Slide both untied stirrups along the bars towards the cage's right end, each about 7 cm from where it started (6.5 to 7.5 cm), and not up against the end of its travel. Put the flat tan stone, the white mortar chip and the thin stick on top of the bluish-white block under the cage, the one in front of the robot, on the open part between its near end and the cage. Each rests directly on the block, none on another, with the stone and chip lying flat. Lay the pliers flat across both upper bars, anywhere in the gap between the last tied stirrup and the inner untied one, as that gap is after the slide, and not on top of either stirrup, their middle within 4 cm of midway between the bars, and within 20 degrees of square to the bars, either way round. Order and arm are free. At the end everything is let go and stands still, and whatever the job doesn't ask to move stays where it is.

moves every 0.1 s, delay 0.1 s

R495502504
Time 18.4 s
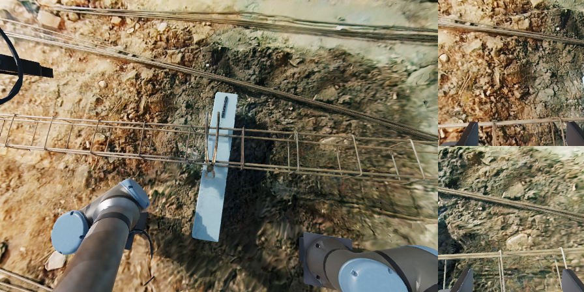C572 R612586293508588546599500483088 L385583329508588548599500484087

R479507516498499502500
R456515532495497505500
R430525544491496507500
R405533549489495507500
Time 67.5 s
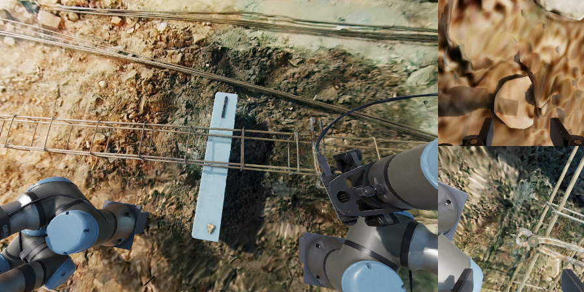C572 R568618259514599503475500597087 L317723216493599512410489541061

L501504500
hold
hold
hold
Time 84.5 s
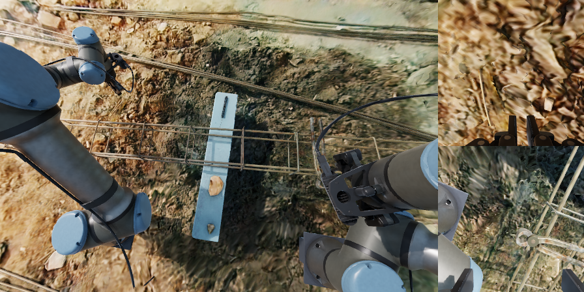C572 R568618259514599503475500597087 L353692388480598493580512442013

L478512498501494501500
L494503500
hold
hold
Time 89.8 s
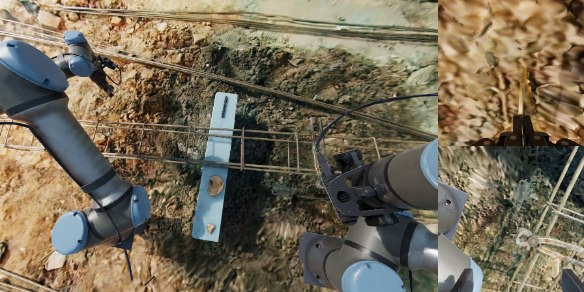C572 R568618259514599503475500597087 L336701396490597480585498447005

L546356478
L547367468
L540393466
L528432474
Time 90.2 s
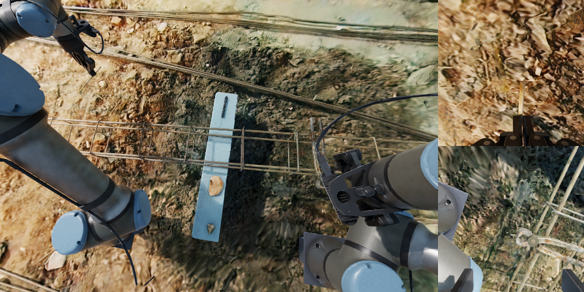C572 R568618259514599503475500597087 L351651387489597480585499447005

L513470488
L504494497
hold
hold
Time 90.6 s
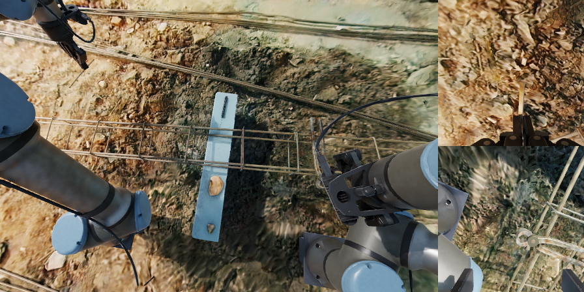C572 R568618259514599503475500597087 L356638383489597481585499447005

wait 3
L506500500
L518499498501499501495
L537498495
L557496490502497501495
L575495484502496500495
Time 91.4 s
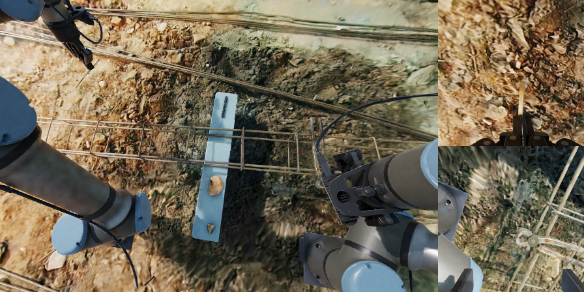C572 R568618259514599503475500597087 L365638381488598482585500448005

L589494475503495499495
L599494466502495499495
L605495455502494499495
L608496443502493500495
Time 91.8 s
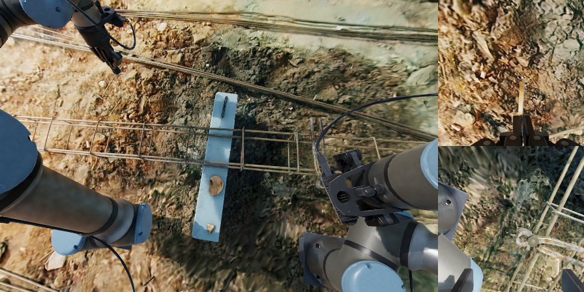C572 R568618259514599503475500597087 L398636371490598484588501453005

L607497430502493500495
L604498419502493500495
L596500409501493499495
L586501400500492500495
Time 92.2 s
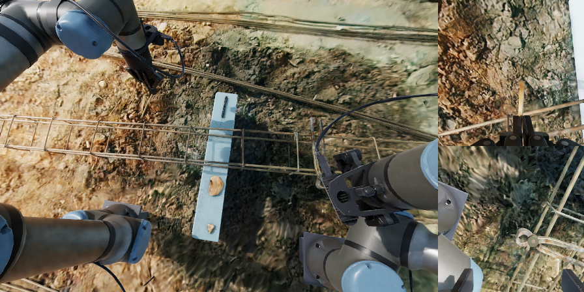C572 R568618259514599503475500597087 L436635343492599485592502462005

L574502395499492500495
L561505391499492501495
L548507391499493501495
L535508394499493501495
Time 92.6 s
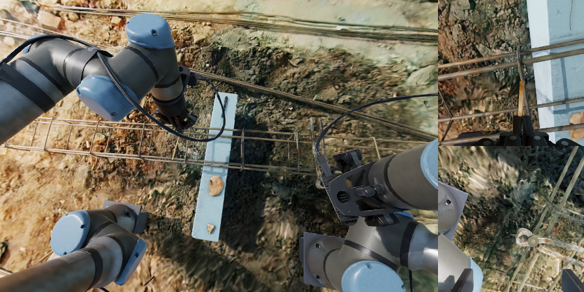C572 R568618259514599503475500597087 L461636304493598484596502471005

L524508401498493501495
L514508409498494502495
L506508419498495502495
L500508431499495502495
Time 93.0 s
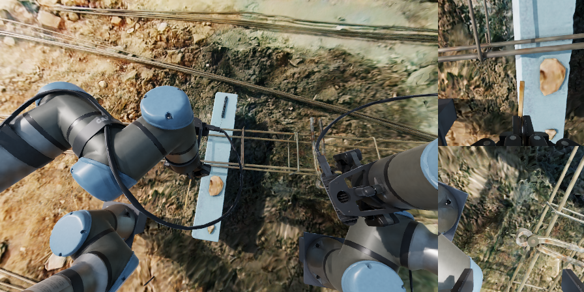C572 R568618259514599503475500597087 L469639268493598481598503479005

L497507445499496502495
L497506460499497502495
L497503476
L498502490
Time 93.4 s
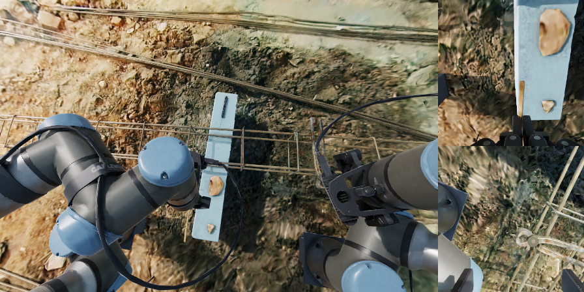C572 R568618259514599503475500597087 L468642249491597479598505484005

L499500498
hold
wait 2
L502508501
L508527504
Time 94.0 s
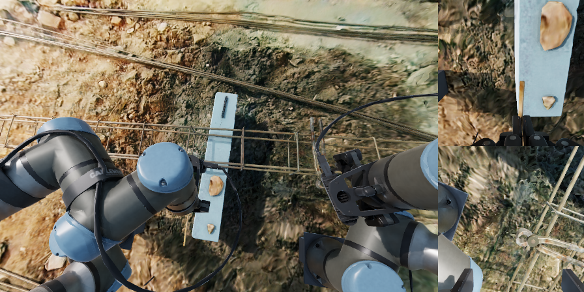C572 R568618259514599503475500597087 L468642248491597479599505484005

L513551506
L514568505
L510572501
L505563498
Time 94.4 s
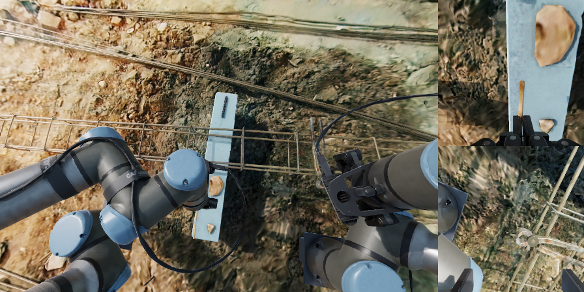C572 R568618259514599503475500597087 L472661249491597479599505484005

L501543496
L500520498
L500505499
hold
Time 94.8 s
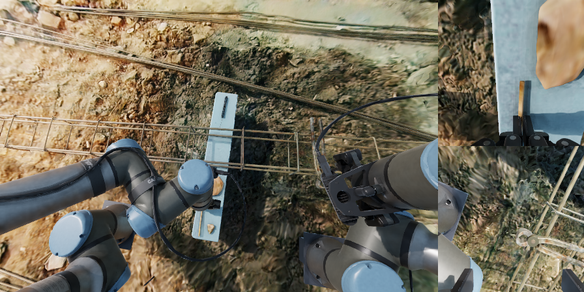C572 R568618259514599503475500597087 L473675249491597479599506484005

hold
hold
L500500500500500500540
L500500500500500500540
L500500500500500500540
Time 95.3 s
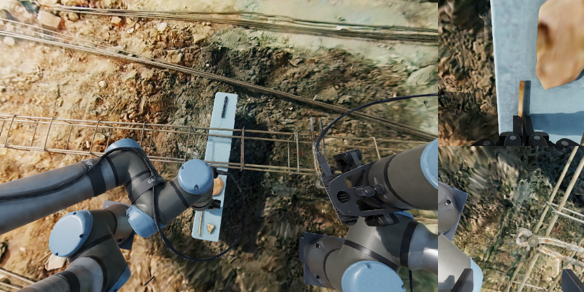C572 R568618259514599503475500597087 L473675249491597479599506484011

L500500500500500500540
L500494500500500500540
L500488500500500500540
L501483500500500500532
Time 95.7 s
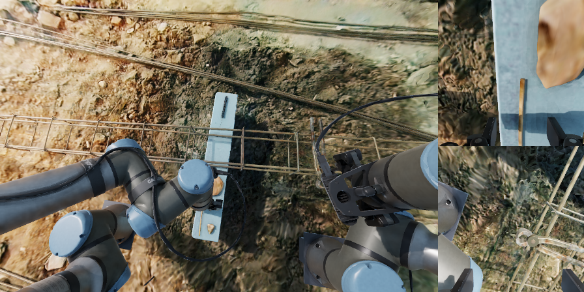C572 R568618259514599503475500597087 L472674248491597479599506484061

L501483500500500500520
L501483500500500500507
L501483501
L501483501
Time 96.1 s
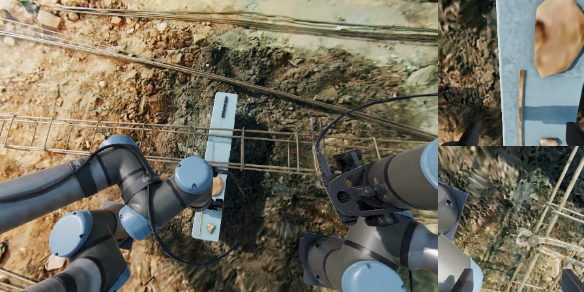C572 R568618259514599503475500597087 L473668248491597479599506484087

L501486500
L500486500
L500485500
L500482501
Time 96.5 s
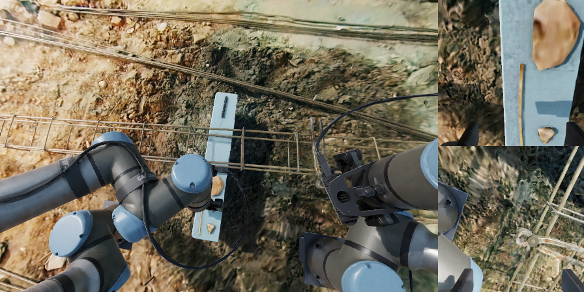C572 R568618259514599503475500597087 L473663248491597479598506484087

L501483501
L501483501
L501483501
L500483501
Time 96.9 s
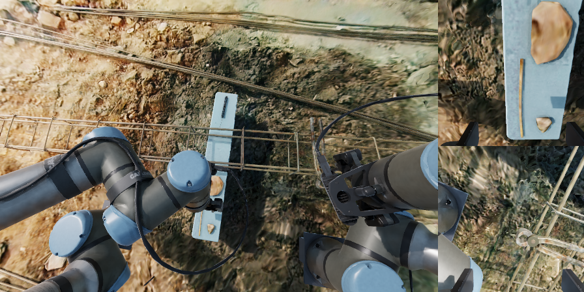C572 R568618259514599503475500597087 L473656248491597479598506484087

L500486501
L500492500
L500497501
hold
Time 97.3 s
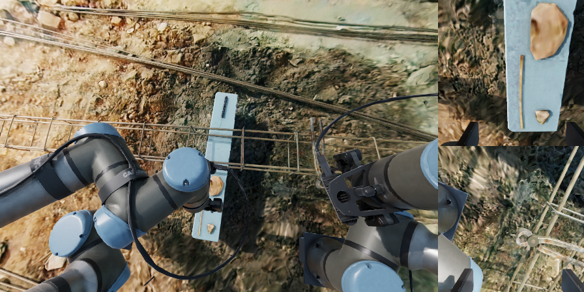C572 R568618259514599503475500597087 L473652248491597479598506484087

hold
hold
hold
hold
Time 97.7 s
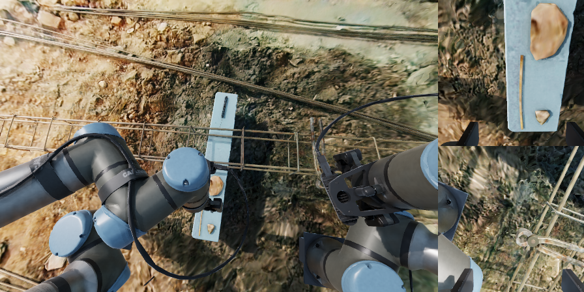C572 R568618259514599503475500597087 L473652248491597479599506484087

hold
hold
hold
hold
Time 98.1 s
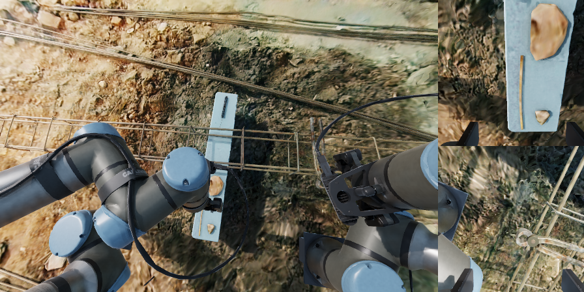C572 R568618259514599503475500597087 L473652248491597479599506484087

hold
hold
hold
hold
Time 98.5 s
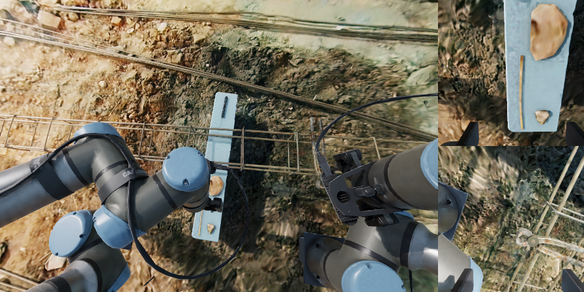C572 R568618259514599503475500597087 L473652249491597479599506484087

done
